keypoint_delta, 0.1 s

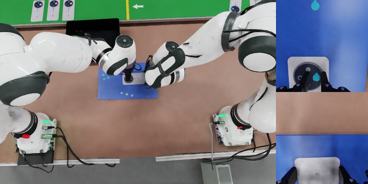R 49 1021 419, -28 96 -1, 5 0 -100, 73. L -54 1009 427, 0 100 -1, -5 1 100, 23. Camera 1029, 0 95 31, 100 0 0

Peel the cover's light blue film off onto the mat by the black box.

R501503500501500487499500515 L501502501501500496501501505
